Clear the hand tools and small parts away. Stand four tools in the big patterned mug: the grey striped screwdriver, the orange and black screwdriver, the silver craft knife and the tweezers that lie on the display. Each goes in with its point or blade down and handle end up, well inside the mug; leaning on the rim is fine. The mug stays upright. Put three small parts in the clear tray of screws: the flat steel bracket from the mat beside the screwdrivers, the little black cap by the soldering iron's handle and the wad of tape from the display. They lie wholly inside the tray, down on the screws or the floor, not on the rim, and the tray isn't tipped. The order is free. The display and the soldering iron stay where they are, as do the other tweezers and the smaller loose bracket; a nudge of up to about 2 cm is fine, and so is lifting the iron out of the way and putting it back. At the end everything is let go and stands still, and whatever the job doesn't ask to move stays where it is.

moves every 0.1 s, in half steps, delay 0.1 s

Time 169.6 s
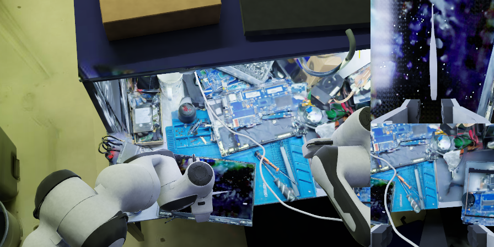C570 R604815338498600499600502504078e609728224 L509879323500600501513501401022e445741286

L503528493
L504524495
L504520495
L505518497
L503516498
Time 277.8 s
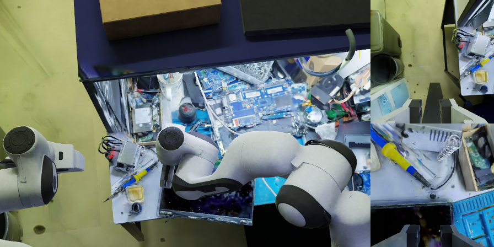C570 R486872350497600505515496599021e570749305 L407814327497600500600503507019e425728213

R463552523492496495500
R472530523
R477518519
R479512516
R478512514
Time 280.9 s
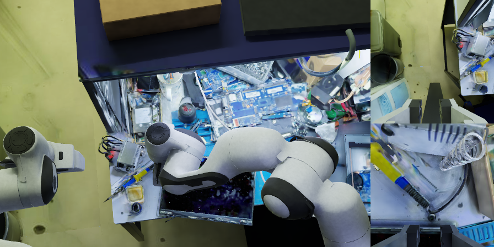C570 R481881353501600500512500599021e565759310 L407814327497600500600503507019e425728213

hold
R496508500
R492516503
R490524504
R487534506
R486538504
R484540505
R483536506
R482530509
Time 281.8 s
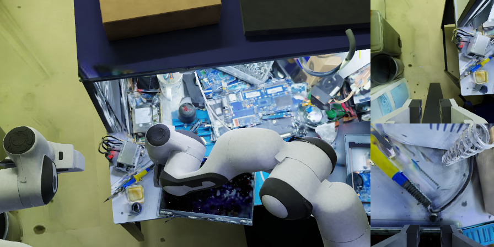C570 R482883352502600499512500599021e564760311 L407814327497600500600503507019e425728213

R481526512
R481524512
R481522512
R480522510
R480522510
R480522510
R480520510
R480520510
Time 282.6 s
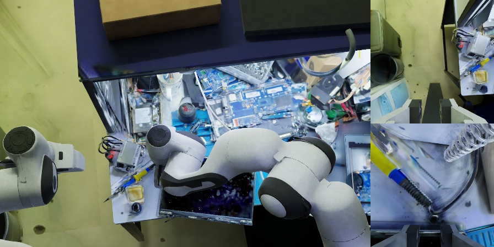C570 R482885352502600499512501599021e564761311 L407814327497600500600503507019e425728213

R480520510
R485520510
R488520507
R492520505
R500500500
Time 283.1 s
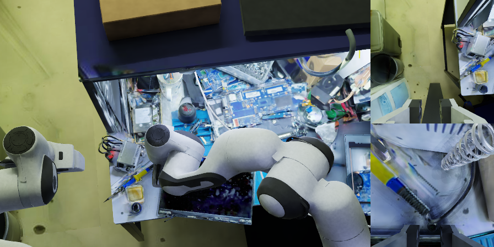C570 R480885353500600500512500599021e563762311 L407814327497600500600503507019e425728213

R500500500
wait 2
R500498500
R500494500
R498490501
R497486502
R493488504
R489490505
R489492505
R490496504
R495496503
R498498504
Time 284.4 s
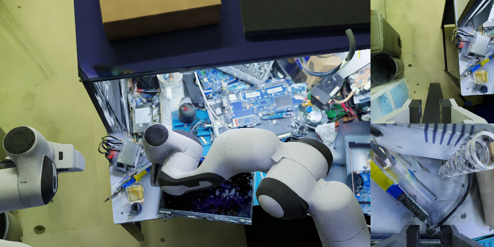C570 R478884353500600500512500599021e562762311 L407814327497600500600503507019e425728213

R499496503
R499494503
R501494502
R501496502
hold
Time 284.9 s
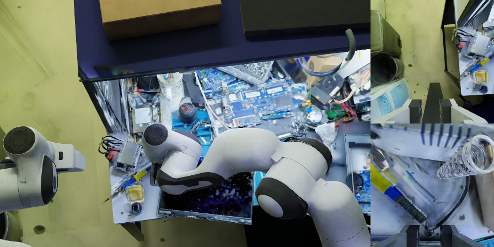C570 R478884354500600500512500599021e562763311 L407814327497600500600503507019e425728213

hold
hold
hold
hold
hold
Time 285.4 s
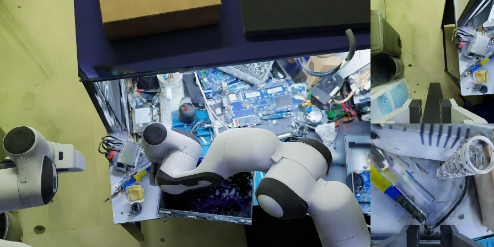C570 R478884354501600500512500599021e562763311 L407814327497600500600503507019e425728213

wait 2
R502502499
R502506499
R502512499
R503516498
R502516499
